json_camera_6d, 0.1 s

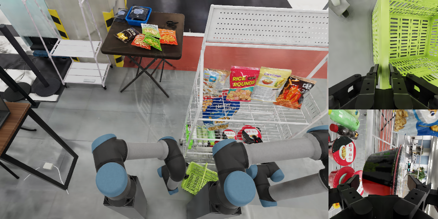R 611 220 1274, -11 -56 82, -2 -83 -56, 85. L 174 597 1607, 32 66 68, 84 14 -53, 17. Camera 1849, 2 -56 -83
{"right": {"position": [0.611, 0.220, 1.274], "rotation": [-0.994, 0.077, -0.079, -0.019, -0.826, -0.564], "gripper": 0.085}, "left": {"position": [0.174, 0.597, 1.607], "rotation": [0.443, -0.736, 0.512, 0.839, 0.138, -0.527], "gripper": 0.017}}

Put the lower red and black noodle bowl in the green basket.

{"right": {"position": [0.613, 0.226, 1.261], "rotation": [-0.994, 0.078, -0.078, -0.021, -0.826, -0.563], "gripper": 0.085}, "left": {"position": [0.175, 0.597, 1.607], "rotation": [0.443, -0.736, 0.512, 0.838, 0.138, -0.528], "gripper": 0.000}}
